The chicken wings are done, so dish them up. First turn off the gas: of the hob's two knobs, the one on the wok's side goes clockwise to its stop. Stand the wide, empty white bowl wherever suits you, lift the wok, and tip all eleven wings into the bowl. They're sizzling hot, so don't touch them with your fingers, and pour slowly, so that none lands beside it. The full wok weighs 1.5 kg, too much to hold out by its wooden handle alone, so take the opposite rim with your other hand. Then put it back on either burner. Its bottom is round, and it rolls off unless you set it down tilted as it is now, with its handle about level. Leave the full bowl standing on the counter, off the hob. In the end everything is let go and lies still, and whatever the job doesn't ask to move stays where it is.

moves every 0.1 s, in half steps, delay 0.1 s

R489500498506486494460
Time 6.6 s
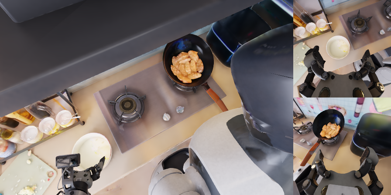C566 R636682378424526560562500579121e688653264 L444682267490560579599499513121e509682184

R479502496510472488460
R465500499513468487460
R456498498513468487469
R444500495513468487481
R438502493514468485492
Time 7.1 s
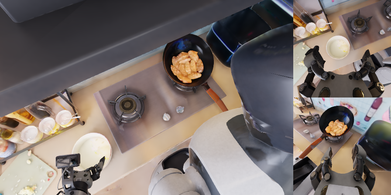C566 R627684376414532541538485591061e691656272 L444682267490560579599499513121e509682184

R433502490514466485500e521488556
R429502487515466488500e522476562
R429510485513466484500
R428510482514468483500
R427508481515466484500
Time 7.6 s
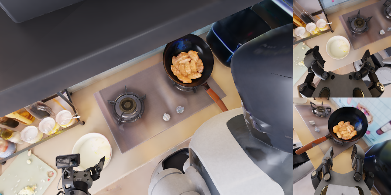C566 R610685373410540520507469595060e695654287 L444682267490560579599499513121e509682184

R427510481514466485500e510476573
R428512479514468485500e506468578
R428518475515468481500
R431516474515466481500
R431516474515466481500
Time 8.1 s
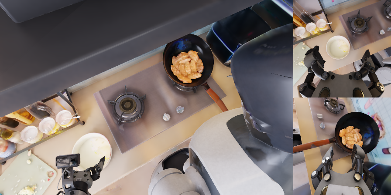C566 R593689368415552501476458588060e696650305 L444682267490560579599499513121e509682184

R434518474514468483500
R435520472514468483500
R438522471515468481500
R439522470516468482500
R441524469516468482500
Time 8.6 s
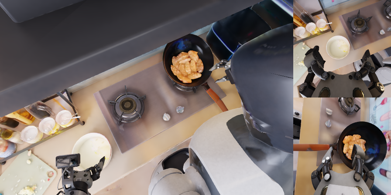C566 R578694362426566488447454571060e690644326 L444682267490560579599499513121e509682184

R444526468516468479500
R447528468514468478500
R450528467513468480500
R454530468513468480500
R457532467514468478500
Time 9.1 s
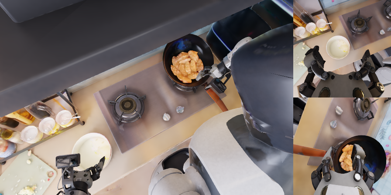C566 R565701355443580480423458548060e675637346 L444682267490560579599499513121e509682184

R457534467514468478500e411448566
R460534467513468480500e403440561
R466532471516470479500
R466530471516470479500
R469534468513470477500
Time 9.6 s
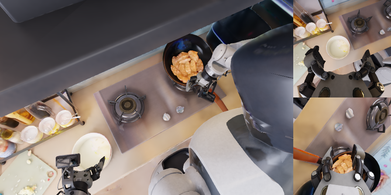C566 R556709348465591479407469521060e653626360 L444682267490560579599499513121e509682184

R470536469513470477500e377446525
R472536470514468478500e373442513
R479536477516468475500
R481536478513470477500
R483534479510474480500
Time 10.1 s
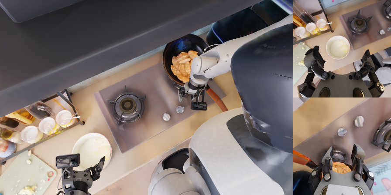C566 R550718341490598484401488493060e626617364 L444682267490560579599499513121e509682184

R488526482509482487500e415466480
R492522487505488492500e428458475
R501520498507490490500
R498518499505492492500
R498514496503492495500e458480480
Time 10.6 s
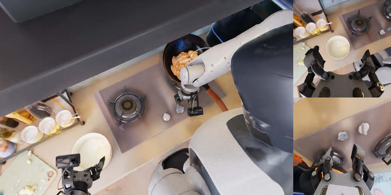C566 R548724339500599488402498481060e610612360 L444682267490560579599499513121e509682184

R499514494502494497500e459472475
R501512503503494495500
R500510500503494495500
R501512498503496495500e461478475
R501510496e459472468
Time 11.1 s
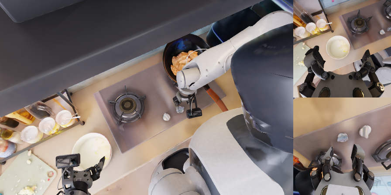C566 R548727337504599488403501477060e603609357 L444682267490560579599499513121e509682184

R502504504
R501500506
hold
hold
hold
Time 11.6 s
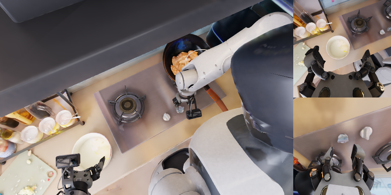C566 R548727337505599490403502477060e598607354 L444682267490560579599499513121e509682184

hold
R499524497
R499542497
R504546493
R503528495e473504487
R502524497e472498484
R503522499
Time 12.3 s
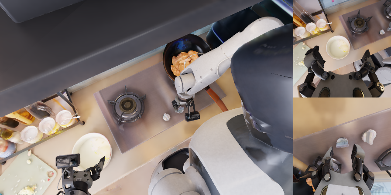C566 R548735337504599490403502477060e594611354 L444682267490560579599499513121e509682184

R502522497
R502520497
R502516497
R501514498
R501514498e485502493
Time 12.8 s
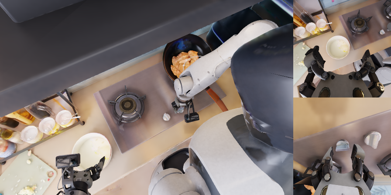C566 R548740336505599490403502477060e591613353 L444682267490560579599499513121e509682184

R501514498e485502493
R504512498
R501508498
R501504498
hold
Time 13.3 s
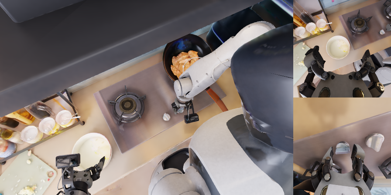C566 R549742336505599490403502477060e590613352 L444682267490560579599499513121e509682184

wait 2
R498502499500498500492
R499502497500498500492
R501500498500500500484
R501500498500500500484
R500500500500500500484
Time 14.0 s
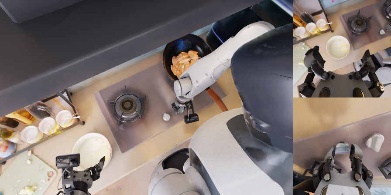C566 R549742336505599490403502476046e589614352 L444682267490560579599499513121e509682184

R498500499500500500484
R498500499500500500492
R500500500500500500492
R500500500500516500492
R498500499500532500490
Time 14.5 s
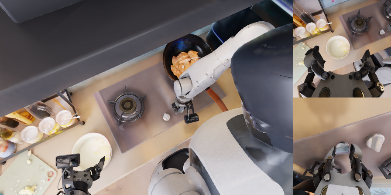C566 R549742336505599490402503481046e590614352 L444682267490560579599499513121e509682184

R498500499500536500490
R498500499500536500490
R498500499500536500490
R498500499499536502490
R498500499501536503490
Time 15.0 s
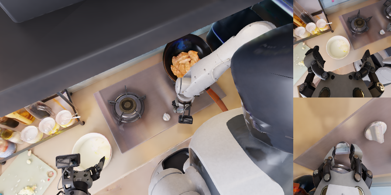C566 R548742336501599489401503515046e592614354 L444682267490560579599499513121e509682184

R497500501502536501490
R498500499500536500490e514508511
R498500499500536500490e516510513
R498500499499536502490
R498500499499536502490
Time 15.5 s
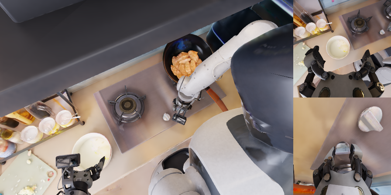C566 R548742336498599490412503547046e594615356 L444682267490560579599499513121e509682184

R497500501500538500490
R497500501500536500490
R497500501500536500490
R497500501500538500490
R496500499502536501490
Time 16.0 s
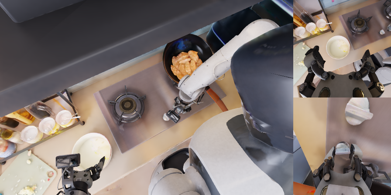C566 R548742336495600492433503574046e597616357 L444682267490560579599499513121e509682184

R496500499501536503490
R497500501499536502490e521516516
R497500501499536502490e521518516
R496500499500538500490
R497500501500538500490
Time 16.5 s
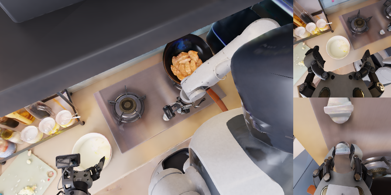C566 R548742336493600494462503593046e600618359 L444682267490560579599499513121e509682184

R497500501499520502490
R497500501
R497498501
hold
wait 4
R497500501500500500514
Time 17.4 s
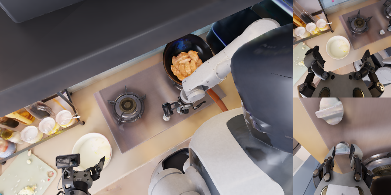C566 R548742336492600495470503595046e601620360 L444682267490560579599499513121e509682184

R497500501500500500514
R499500502500500500510
hold
hold
hold
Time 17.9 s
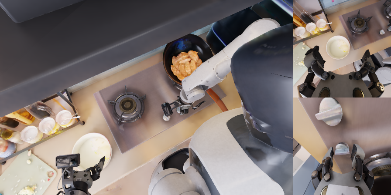C566 R547742337492600495470503595058e603617360 L444682267490560579599499513121e509682184

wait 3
R509454504
R517408506
R521382516499502504500
R527382517498502506500
R533386519492506512500
R536388518487508516500e644470488
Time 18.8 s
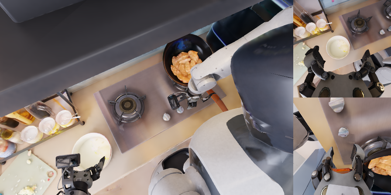C566 R555717338490599490471506596058e621605357 L444682267490560579599499513121e509682184

R544390521482512517500e657490483
R545390519478514519500
R550398523477520521500
R554406523474522521500
R555424519475524520500
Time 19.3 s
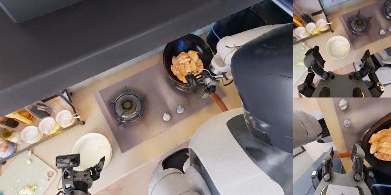C566 R569691342474593472481523595058e656607350 L444682267490560579599499513121e509682184

R551438517475526520500
R550456511474526519500
R547470512472528518500
R542486508473528516500
R539494506476530515500
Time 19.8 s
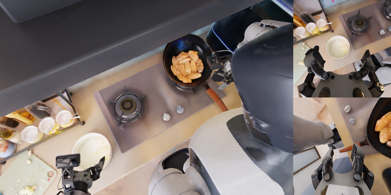C566 R582682345455580460498543590058e680629338 L444682267490560579599499513121e509682184

R537506502476530515500
R532512502476530518500
R529522500476532518500
R527528499477534516500e511596409
R528538497477534514500e513556406
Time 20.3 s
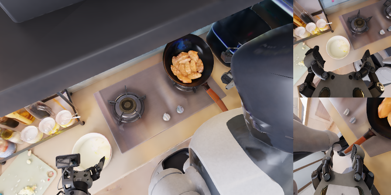C566 R591686345435565461515561577058e688662321 L444682267490560579599499513121e509682184

R531546496476532511500
R529550495478534512500
R525552497481534511500e509514406
R524554496481534511500e512490412
R526558493478534507500
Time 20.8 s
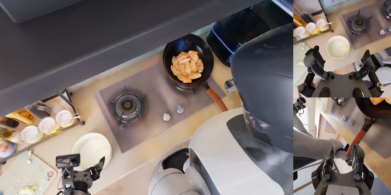C566 R597698345419552471527576559058e690671299 L444682267490560579599499513121e509682184

R522558495480536509500
R517552496482534510500e502482435
R510534495488522507500e510468466
R511532490488516504500
R508530495490520505500
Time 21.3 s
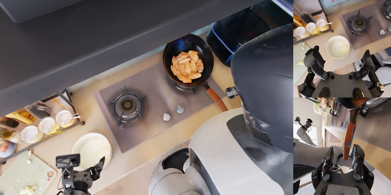C566 R600708345411543486534584542058e690668284 L444682267490560579599499513121e509682184

R507530497490520505500
R504520498494514506500e498494477
R501516498495512504500e499494483
R499516497493512503500
R497516498493512503500
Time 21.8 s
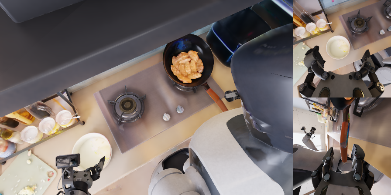C566 R601713345408538496535588532058e689668278 L444682267490560579599499513121e509682184

R497514498496510502500
R498512499496510502500
R498512499496510502500
R498510499496508502500
R498506499
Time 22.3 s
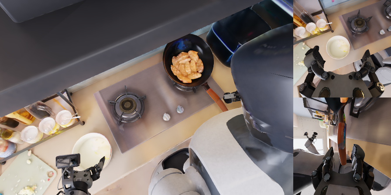C566 R600716344407536502535590526058e687669274 L444682267490560579599499513121e509682184

hold
hold
hold
L501500503e496498499
L501500510498502496500e484490495
L502500523494504491500e466478490
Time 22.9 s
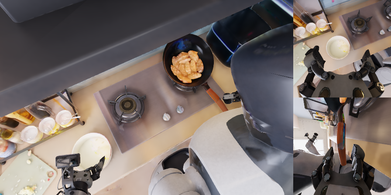C566 R600716344407536503535590525058e687669274 L444682268491561579599498513121e506680183

L504500534490504489500e449466486
L508504543485504486500e439456487
L513512549482506484500e426446490
L517520554479506481500e418436494
L520530554473502480500e411428504
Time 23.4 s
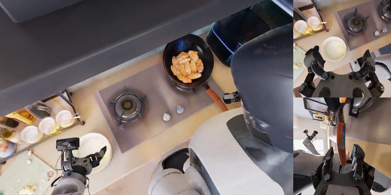C566 R600716344407536503535590525058e687669274 L446683280502571570598485512121e491669182

L523540553467502481500e406420515
L528550549463500483500e406416527
L529562540461496487500e410414539
L528570530458496492500e416414553
L526576519454494497500e419416566
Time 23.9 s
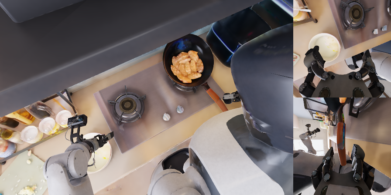C566 R600716344407536503535590525058e687669274 L452696291511589544595477522121e469649190

L522576510454492501500e428422577
L520576499456492505500e438428584
L514572490458494509500e449436586
L510566485461494513500e460448586
L505558482467494514500e468456582
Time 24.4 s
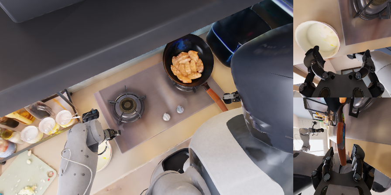C566 R600716344407536503535590525058e687669274 L456714291503600509593494537121e454632208

L498544482473496516500e479462572
L494532484479498515500e485472560
L497524486483498511500e491482547
L498516489488498507500e494492527
L498508496e497498512
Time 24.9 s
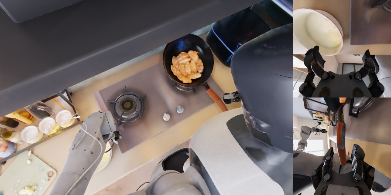C566 R600716344407536503535590525058e687669274 L455722287492599491591511539121e450625222

hold
hold
hold
hold
L498510499500500500460
L498522499500500500460
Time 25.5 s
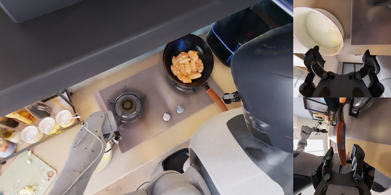C566 R600716344407536503535590525058e687669274 L455723287492599491591512539108e450625224

L498526496500500500460
L499524494500500500461
L501522496498500499473
L501520496498500499487
L501518496
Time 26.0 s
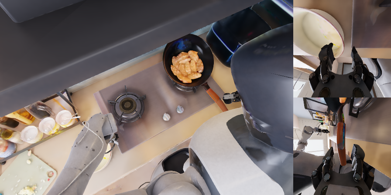C566 R600716344407536503535590525058e687669274 L454728287491599491591512540051e449626225

L501516496
L501516498
L499514497
L501512496
L501510498
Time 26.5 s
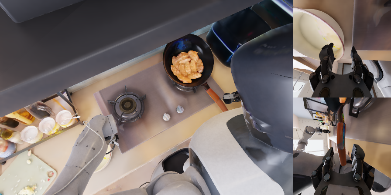C566 R600716344407536503535590525058e687669274 L454732287491599491591512540050e449627227

L501510498
L501510498
L501510498
L501506498
L501506498
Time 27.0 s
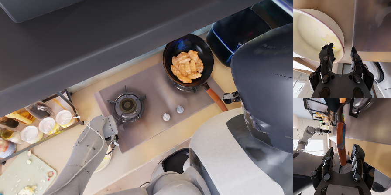C566 R600716344407536503535590525058e687669274 L454734287491599490591512540050e449627228

L501508498
L501510498
L499510497
L499510497
L501510498
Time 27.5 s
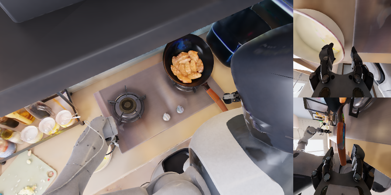C566 R600716344407536503535590525058e687669274 L453736286491599491591512540050e449627229

L502510497
L501506498
hold
hold
hold
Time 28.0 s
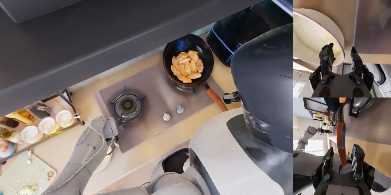C566 R600716344407536503535590525058e687669274 L453737286491599490591512540050e449628229

hold
L501500498501500498460
L501500498500500500460
L500500500500500500463
L500500500500502500481
L500498500500500500492
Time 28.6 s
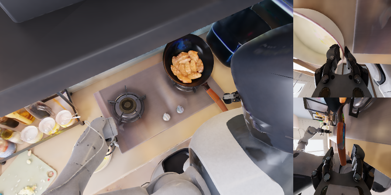C566 R600716344407536503535590525058e687669274 L453737286492599490591511539008e449628229

L500498500500500500492
L500500500500500500492
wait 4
L504492493500492500492
L510484485500482500492
L513480484500478500492
L510484488503480499492
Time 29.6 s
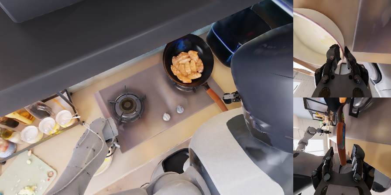C566 R600716344407536503535590525058e687669274 L455735283492599489586512549008e449628226

L507490493503482499492
L507492493500484500492
L505494496500486500492
L505494496501488498492
L502500497502492501492
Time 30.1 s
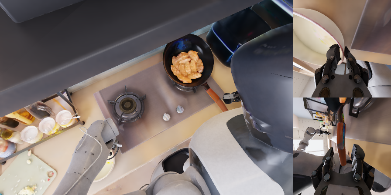C566 R600716344407536503535590525058e687669274 L456733281494599488579512560008e450629222

L503506499502494501492
L503508499
L501508498500496500492
L498508499
L498508499500496500492
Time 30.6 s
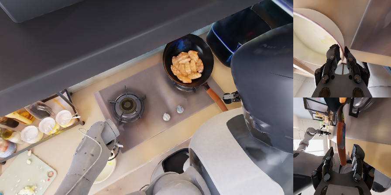C566 R600716344407536503535590525058e687669274 L457734281494599489577511563008e450629222

L500508500500494500492
L500508500
L500510500500496500492
L498510499
L498506499e498492513
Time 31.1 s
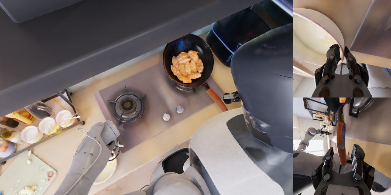C566 R600716344407536503535590525058e687669274 L457737280495599489574511566008e449630222

Le498490511
hold
hold
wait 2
L499500502500498500540
L499500502500498500540
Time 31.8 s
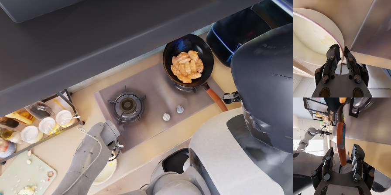C566 R600716344407536503535590525058e687669274 L457737280495599489574511566016e449629224

L500500500500500500533
L500500500500500500513
L501502498
L501502498
hold
